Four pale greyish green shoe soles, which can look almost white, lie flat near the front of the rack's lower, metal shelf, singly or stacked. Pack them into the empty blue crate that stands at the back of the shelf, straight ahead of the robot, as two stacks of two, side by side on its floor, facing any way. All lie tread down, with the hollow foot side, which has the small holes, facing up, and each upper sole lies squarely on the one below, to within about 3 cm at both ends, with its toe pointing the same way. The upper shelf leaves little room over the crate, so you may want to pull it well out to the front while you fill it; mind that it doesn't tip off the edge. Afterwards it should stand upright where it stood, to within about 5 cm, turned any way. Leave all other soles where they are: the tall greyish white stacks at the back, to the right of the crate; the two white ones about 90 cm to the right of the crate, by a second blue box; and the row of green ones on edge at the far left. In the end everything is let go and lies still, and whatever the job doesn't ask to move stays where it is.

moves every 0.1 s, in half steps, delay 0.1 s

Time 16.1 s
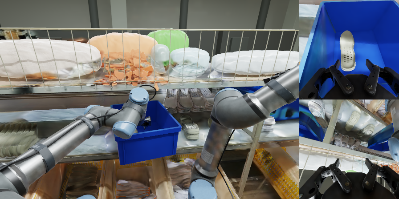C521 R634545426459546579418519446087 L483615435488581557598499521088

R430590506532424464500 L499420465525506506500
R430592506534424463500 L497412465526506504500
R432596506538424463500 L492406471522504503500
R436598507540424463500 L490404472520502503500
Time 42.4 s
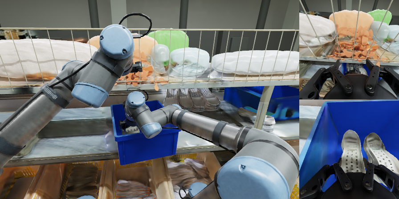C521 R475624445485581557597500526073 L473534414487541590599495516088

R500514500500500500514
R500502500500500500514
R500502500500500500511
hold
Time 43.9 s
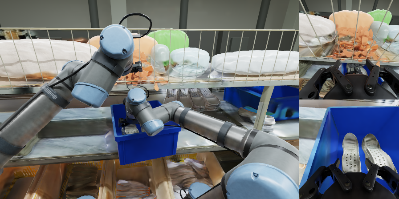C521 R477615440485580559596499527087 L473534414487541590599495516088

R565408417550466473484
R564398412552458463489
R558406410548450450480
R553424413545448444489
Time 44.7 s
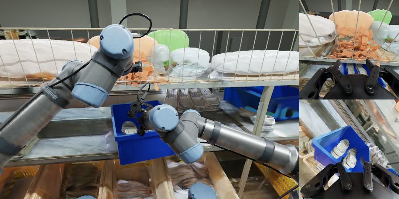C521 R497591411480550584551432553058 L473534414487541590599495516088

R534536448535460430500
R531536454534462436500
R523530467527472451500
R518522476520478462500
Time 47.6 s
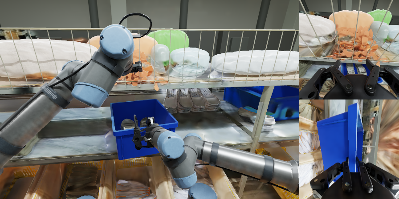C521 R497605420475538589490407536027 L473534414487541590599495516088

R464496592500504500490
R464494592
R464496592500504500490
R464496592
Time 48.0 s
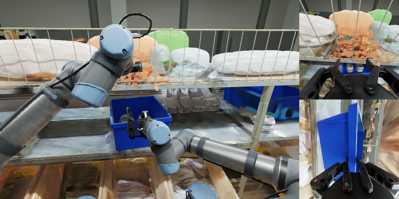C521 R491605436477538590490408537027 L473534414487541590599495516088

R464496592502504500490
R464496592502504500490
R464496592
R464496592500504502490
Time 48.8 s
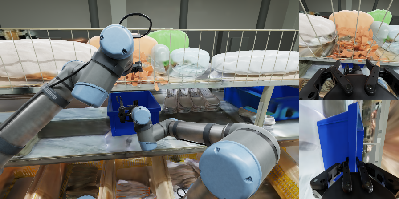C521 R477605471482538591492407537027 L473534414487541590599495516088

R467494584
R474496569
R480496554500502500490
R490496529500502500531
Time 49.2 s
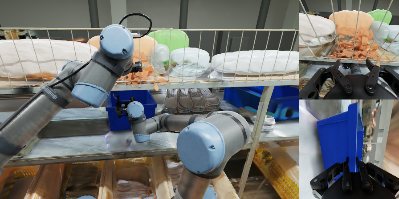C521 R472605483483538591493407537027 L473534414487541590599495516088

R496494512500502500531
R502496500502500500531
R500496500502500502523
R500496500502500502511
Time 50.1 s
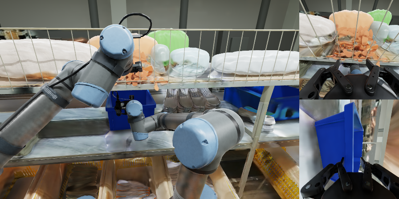C521 R471604486484537591494407537058 L473534414487541590599495516088

R512474435500500498510
R513468423500500498510
R514466417500500500522
R514466421500500500514
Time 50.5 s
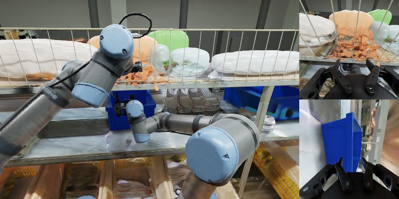C521 R473600475484537591493407537067 L473534414487541590599495516088

R514474435500500500519
R510480449500500500508
R506490473500500500507
R502496488
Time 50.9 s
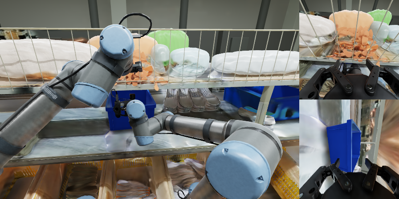C521 R475595464484537591493407537086 L473534414487541590599495516088

hold
hold
hold
hold
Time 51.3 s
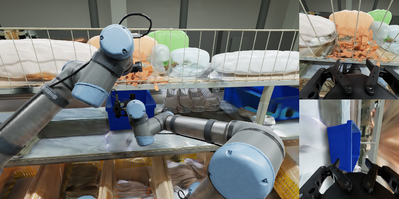C521 R475595463484537591493407537087 L473534414487541590599495516088

hold
hold
hold
hold
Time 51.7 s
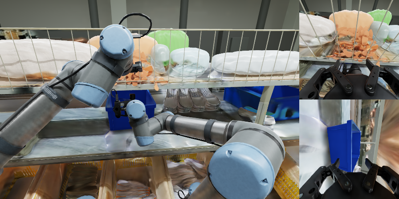C521 R475595463484537591493407537087 L473534414487541590599495516088

hold
hold
hold
hold
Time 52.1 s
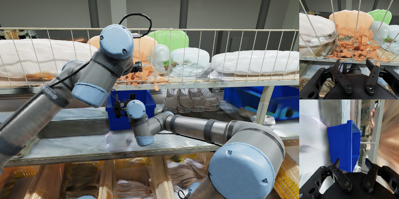C521 R475595463484537591493407537087 L473534414487541590599495516088

done
